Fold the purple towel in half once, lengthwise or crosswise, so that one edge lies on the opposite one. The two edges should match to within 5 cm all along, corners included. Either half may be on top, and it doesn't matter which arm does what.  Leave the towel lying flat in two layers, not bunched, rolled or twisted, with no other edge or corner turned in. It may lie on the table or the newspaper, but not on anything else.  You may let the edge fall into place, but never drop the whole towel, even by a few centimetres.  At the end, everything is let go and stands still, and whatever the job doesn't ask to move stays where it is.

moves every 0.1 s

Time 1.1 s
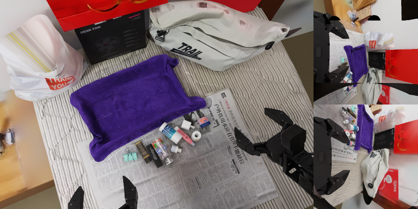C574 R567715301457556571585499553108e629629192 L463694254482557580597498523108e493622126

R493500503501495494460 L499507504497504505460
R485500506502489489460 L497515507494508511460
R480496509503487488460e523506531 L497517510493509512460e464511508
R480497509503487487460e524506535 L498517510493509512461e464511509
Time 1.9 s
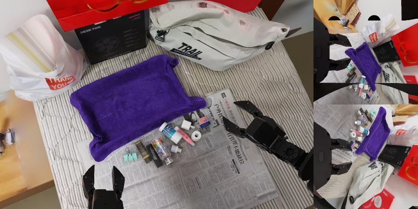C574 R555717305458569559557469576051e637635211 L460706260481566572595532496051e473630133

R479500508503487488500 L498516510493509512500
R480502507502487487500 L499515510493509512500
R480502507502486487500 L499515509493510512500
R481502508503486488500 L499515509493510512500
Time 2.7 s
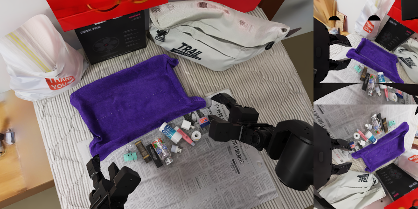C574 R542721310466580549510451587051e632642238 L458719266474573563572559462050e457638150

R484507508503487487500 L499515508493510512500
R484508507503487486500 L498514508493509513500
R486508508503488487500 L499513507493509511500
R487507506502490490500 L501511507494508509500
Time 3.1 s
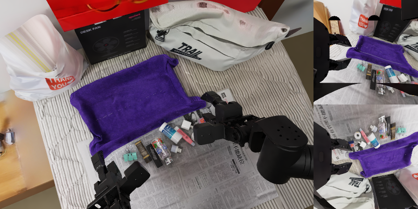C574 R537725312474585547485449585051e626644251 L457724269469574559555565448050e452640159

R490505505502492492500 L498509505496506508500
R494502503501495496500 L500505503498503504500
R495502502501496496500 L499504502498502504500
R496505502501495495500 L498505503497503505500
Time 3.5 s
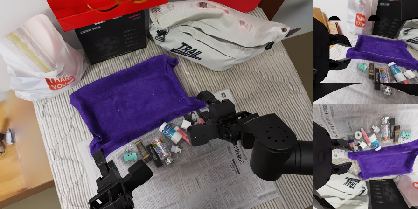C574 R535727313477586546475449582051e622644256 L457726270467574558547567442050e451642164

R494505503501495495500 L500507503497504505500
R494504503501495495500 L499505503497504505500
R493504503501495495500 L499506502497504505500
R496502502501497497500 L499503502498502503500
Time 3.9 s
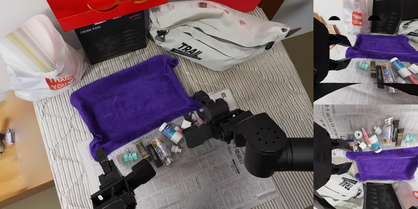C574 R533728314480587545466450580051e619644260 L456729271465574557540567437050e450643167

R498500502
hold
hold
hold
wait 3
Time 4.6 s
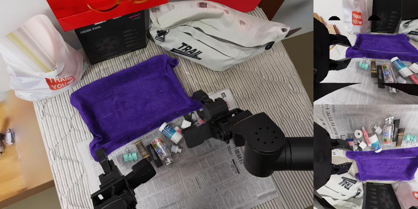C574 R533728314480587546465450579051e619644260 L456729271464574557539567437050e450643168

R498506501500500500487 L497506503500500500492
R497510503500500500487 L494510506500500500492
R498510504500500500490 L492510507500500500494
R498507505 L493506505
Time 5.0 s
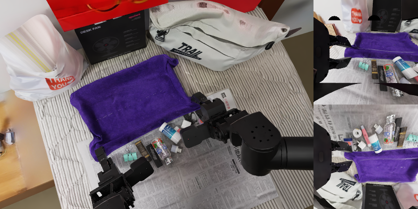C574 R532732315480587545465450579039e617644260 L454732272465575556539567436043e451644170

R498506504 L495506504
R498506503 L497506504
R499506503 L497506504
R499506503 L496506504
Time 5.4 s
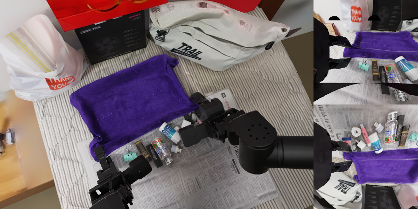C574 R531735316480587546465450579039e616645260 L453735274465575556539566436043e451644171

R499506504 L496506504
R499504503 L497504503
R499502502 L499502502
L499500501
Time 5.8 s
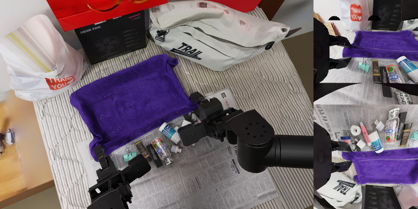C574 R531736317480587546465450579039e615645260 L453736274465575556539567436043e452645171

hold
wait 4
R500500500500500500494 L500500500501500500494
R500500500500500500494 L500500500501500500494
R501500499500500499488 L500501498500500500488
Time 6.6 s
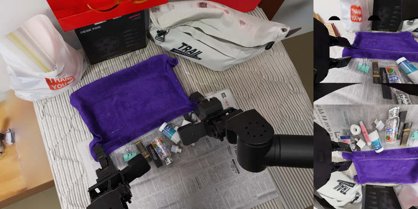C574 R531736317480586546465450579034e614645260 L452736275465574557539567437038e452645171

R501500499499500499488 L501501499499500500488
R500501499499499500488 L501501499499500500488
R500501499500499500488 L500500499500500500488
R501501498500500500488 L500500500500500500488
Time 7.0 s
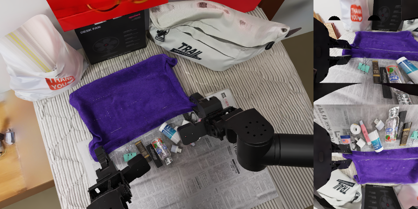C574 R530735317479586546465450579024e614645260 L452736275465574557539567437024e452645171

R502501498500500500488 L500500500500500500488
R502502498499500499494 L501500499500500500488
R503502498499500499494 L500500499500500500488
R503502498500500499494 L500501499500500500489
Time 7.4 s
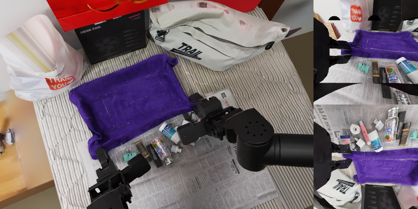C574 R530735317479587546465450579023e614645260 L453736275465574557539567437019e452645171

R503502498500500500504 L500501499500500500490
R503502498 L500501498499500500490
R503502498 L500502498499500500494
R503502499 L500502498499500500494
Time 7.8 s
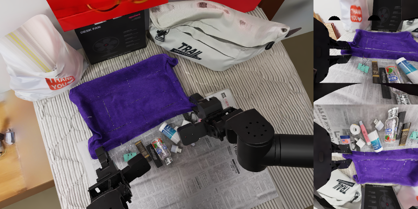C574 R530735317479586546465450579023e615645260 L453736275465574557539567437018e452645171

R503502499 L500502498500500500494
R503502499 L500502498500500500504
R503502499 L500502498
R503502499 L500502498
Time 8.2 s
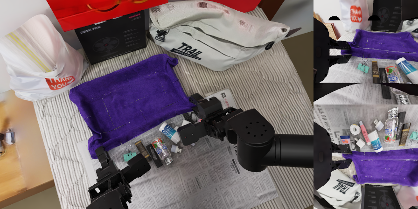C574 R530735317479586546465450579023e615645260 L453736275465574558539567437018e451645171

R502501499 L500502498
R502501499 L500502498
R502501499 L500501498
R502501499 L500501498
R502501499 L500501498
R502501500 L500501498
R502501500
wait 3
R498485504500502499500 L498483504499497500500
R495468507500504499500 L496465509499495500500
R494455508496503498500 L497454509497497498500
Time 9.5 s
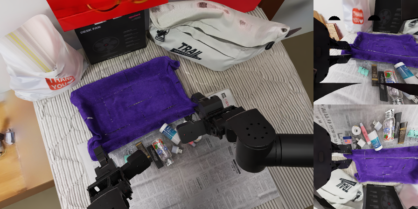C574 R532730316484589542466455583023e614644263 L453729274464577552543564436017e449644173

R494452504492501496500 L501453504492500495500
R495456504490499495500 L503459502489501494500
R495463503488499494500 L503466503487501493500
R495473505487500493500 L503477504486501492504
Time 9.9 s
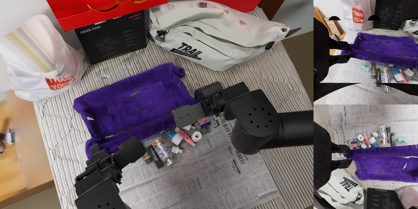C574 R533717313495597522463477590021e611638275 L454716272473590534549544425016e440638182

R493481507487499494500 L500483506487501492500e487491526
R492488509487499494504 L498490507486501492500e493494525
R492491510486499493500 L496494508486500493500
R490491512486500493500 L494494513486500493500
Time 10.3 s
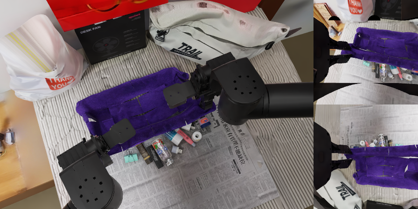C574 R533715313507600498462504592021e603633285 L454714271486598512553518417016e436635192

R489492515487500493500 L494495515486501492500
R487492516491499495500 L492494516490500495500
R488492515495499497500 L493494515494500497500
R489493511496499498500 L496495512496501498500
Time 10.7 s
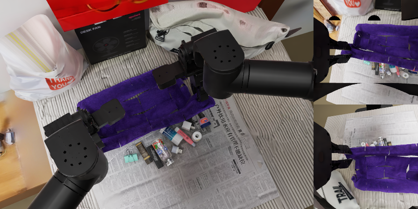C574 R532713317515597484463521591021e593628290 L452713275494600497554501416016e435633202

R490494510496499499500e483485512 L496495511496501498500
R490494510496499499500e483483513 L496496511496501497500
R490492513498498498500 L497496511496501497500
R491494509 L497496509
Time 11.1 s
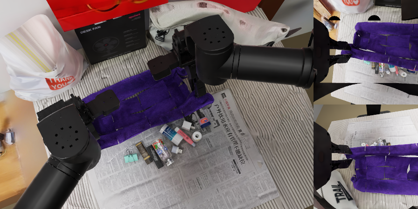C574 R530712319519595477464529589021e587624293 L451712277498599490554493416016e435632207

R492496505 L499497507
R494497502 L501498503
R494497502 L501498503
R493496502 L501498503
R493496502 L501498503
R494497502 L501498503
R494497502 L500498503
R493497502 L500498503
R493497502 L500498503
R494497502 L500498503
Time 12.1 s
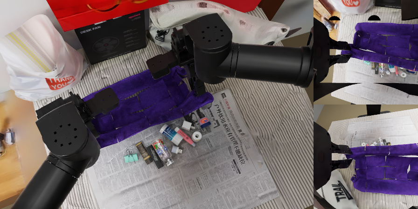C574 R530712320519595477464529589021e586623293 L451712278498599490554492416015e435631208

R494497502 L501499503
R493497502 L501499502
R493497502
R494497502
R493497502
R493497502
R493497502
R493497502
R491497506499499501500 L499501505499500500500
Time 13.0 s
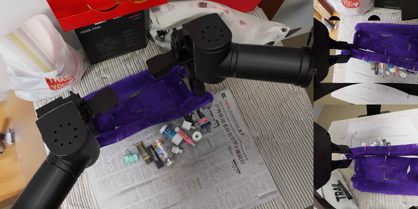C574 R530712320519595477464529589020e586623293 L451712279497599490554493416015e435631208

R490498509498499500500 L498501508498500499500
R491498509 L497501508497500498500
R491498507498500499500 L497501507497499499500
R492498506e483487505 L497500507498499499500e498492513
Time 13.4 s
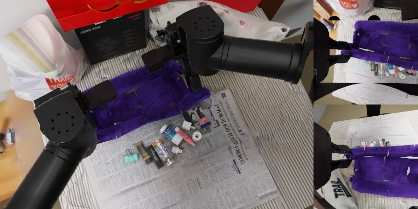C574 R528712323520594474464532588020e580622294 L450712282499599487554490416015e436631212

R492498507498500500500e485486506 L498501507498500498500e497491512
R494497510499499499500 L495500507498500499500
R495499507 L497501504
R496499502
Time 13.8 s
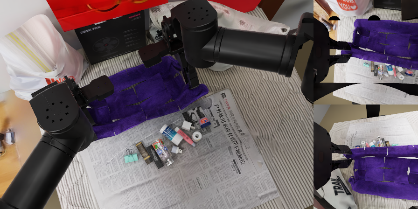C574 R526712325522593471465535587020e575618295 L448712284500599485553487416015e436628216

R497499499
R497498499
R497498500
R497499500
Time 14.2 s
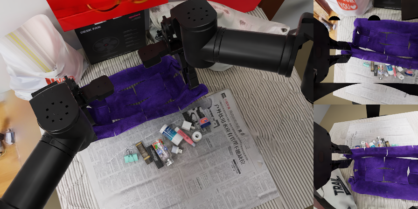C574 R526712325521593471465535587020e575618295 L449712284501599485553487416015e436628216

R498499500
R497499499
R497499499
R497499500
R497499500
R497499499
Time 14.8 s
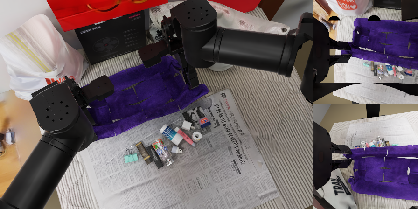C574 R526712325522593471465535587020e575618295 L449712284501599485553487416015e436628216

R497498499
R497499499
R498499500
R498499500
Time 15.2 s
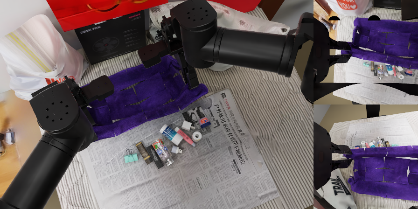C574 R526712325521593471465535587020e576618295 L449712284501599485553487417015e436629215

R499501499508499504500 L501501497507500504500
R499502498515498508500 L502503495514499508500
R501505492516497510500 L506505490516499509500
R501506492516498511500 L507506489517499509500
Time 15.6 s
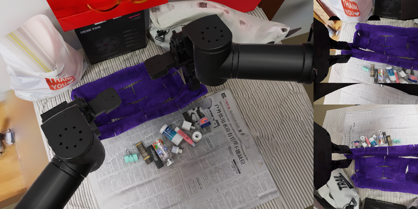C574 R526713325511599492461512591020e589622294 L449713283489599505555510417015e435632206

R502508491516498510500 L506508488517499508500
R502508491516498510500 L506509487516499508500
R502510491516498510500 L504511487516498509500
R504512492516499510500 L504513487516498509500
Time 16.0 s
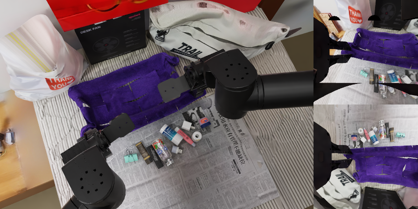C574 R526716324498599515459486590020e601629289 L450716281477594527553535423015e437637193

R504516492515499510500 L504516487515498509500
R504518492515499509500 L504517487515498509500
R505521492515499509500 L503521488514499509500e531516460
R504523491512499508500 L501523489512499508500e530513465
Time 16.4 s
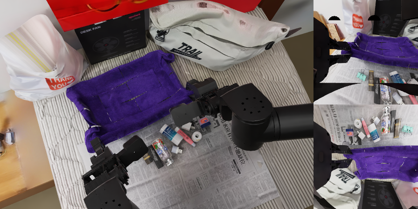C574 R527723323483590540462456582020e611637277 L453722279464579550546562436015e448644177

R505520492508500505500 L498521488508498505500
R504515496504500502504 L496516491503499503500
R501512499 L495513495
R501509501 L495511497
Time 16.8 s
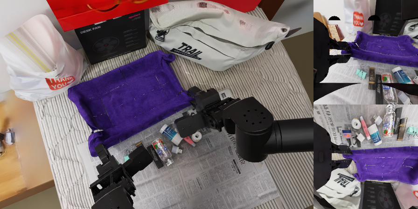C574 R528729321480587544463451579020e614640271 L453729277461575554544567440015e454646172

R501507501 L495509497
R500507501 L495508497
R500507502 L495508497
R501507502 L495508497
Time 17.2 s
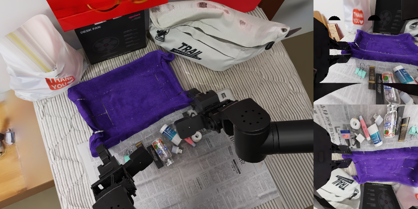C574 R528732321479587544463451579019e613641270 L453732277461574554544567440015e455647172

R501505502 L495507496
R501502501 L495505496
L496503496
L496502496
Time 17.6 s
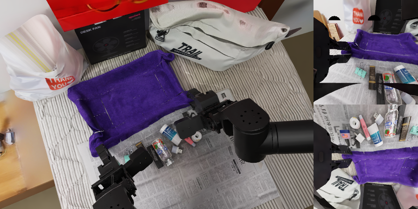C574 R528733321479587545463451579019e613641269 L453733277461574554544567440015e456647172

L496502496
L496502496
L496502497
L496501497
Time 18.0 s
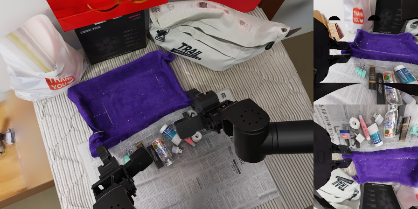C574 R528733321479587545463451579019e613641269 L453733276461574554544567440015e456647172

L496501497
L496501498
L496501498
L496501498
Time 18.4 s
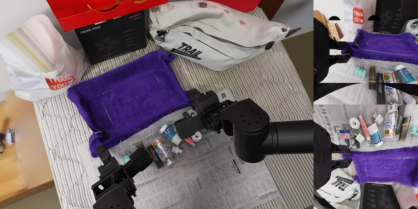C574 R528733321479587545463451579019e613641269 L453733276461574554544567440015e456647172

L496501498
L496500498
L497500498
L497500498
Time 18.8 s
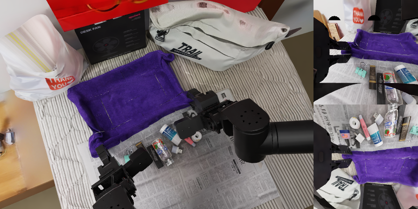C574 R528733321479587545463451579019e613641269 L453733276461574554544567440015e456647172

L497500498
L497500498
L497500498
L497500499
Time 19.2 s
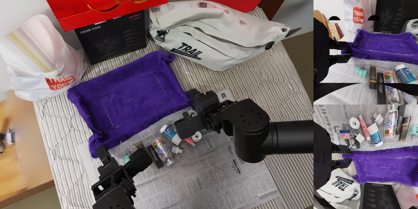C574 R528733321479587545463451579019e613642269 L453733276461575554544567440015e456647172

L498500500
L498500500
L498500500
L498500500
L498500500
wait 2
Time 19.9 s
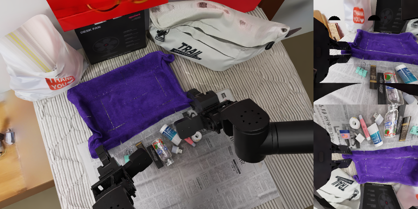C574 R528733321479587545463451579019e613642269 L453733276461575554544567440015e456647172

hold
hold
hold
hold
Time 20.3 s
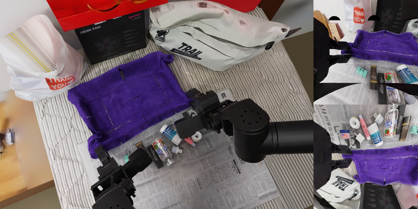C574 R528733321479587545463451579019e613642269 L452733276460575553544567440015e456647172

hold
hold
hold
R500503500500500500539 L500501500501500500540
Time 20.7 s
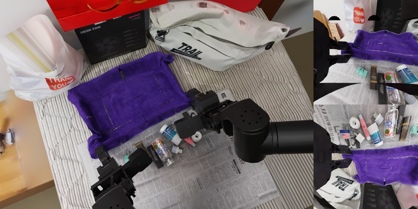C574 R528733321480587545463451579023e613642269 L452733276460574553544567440019e456647172

R500505500500500500539 L500503500501500500540
R497496496503499503531 L505497499500501499534
R493485493507497505513 L510489499500503498516
R498483486508496505500 L514484495501504499506
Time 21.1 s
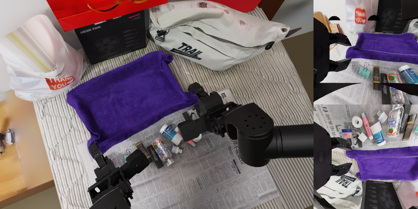C574 R530731322478583552464444575057e615642267 L450731274459574553543567440056e454646171

R501484480507496505500 L517484490501504499500
R500492483503497504500 L517491493501503498500
R496498490 L511496499
R493498496 L508498502
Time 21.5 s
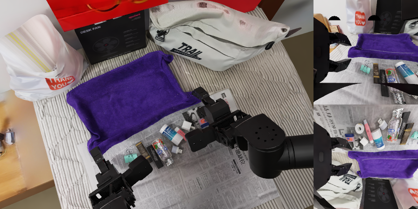C574 R533729318474579555464439571057e620641264 L453729271460574554542567439057e453644168

R492497496 L508498503
R492497496 L508498503
R492497496 L508498503
R492497496 L508498503
R492497496 L508498503
R494498497 L508498504
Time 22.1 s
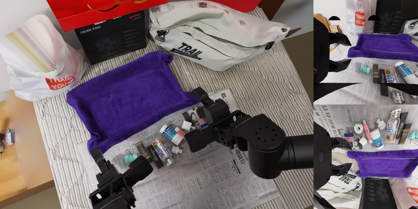C574 R531728318473579555464439571057e620641264 L453729271461574555542567439057e453644168

R496499498 L506499503
R498499499 L504499502
L504499501
L504499502
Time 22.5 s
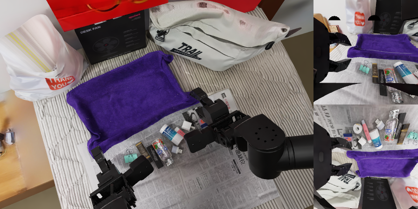C574 R531728317473579554464439571057e620641264 L454728271461574555542567439057e453644168

L503500501
L503500501
L503500501
L503500501
L503500501
L503500501
L502500501
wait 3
R498506504500501500494 L497506504500500499494
